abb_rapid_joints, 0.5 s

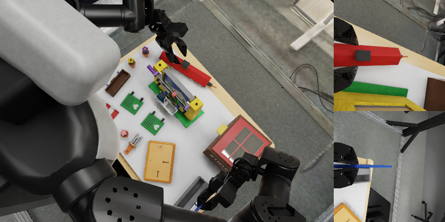R joints -61 -49 105 -57 20 -89 67, 148 -394 176, -70 -11 -70, -16 99 0, 6. L joints -31 30 -46 -68 1 22 -48, 487 124 93, 17 -55 -82, -95 -30 0, 41. Camera 117 -236 1142, 15 19 -97, 78 -62 0
T_ROB_R: MoveAbsJ [-61.5,-48.7,105.1,-57.1,19.9,-89.2,67.4], vmax, fine, tool0;
T_ROB_R: g_MoveTo 6.1;
T_ROB_L: MoveAbsJ [-30.9,29.9,-46.1,-68.4,1.4,22.4,-48.3], vmax, fine, tool0;
T_ROB_L: g_MoveTo 41.2;

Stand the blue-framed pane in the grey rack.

T_ROB_R: MoveAbsJ [-63.1,-45.2,107.6,-53.9,30.9,-89.4,54.1], vmax, fine, tool0;
T_ROB_R: g_MoveTo 0.0;
T_ROB_L: g_MoveTo 41.6;
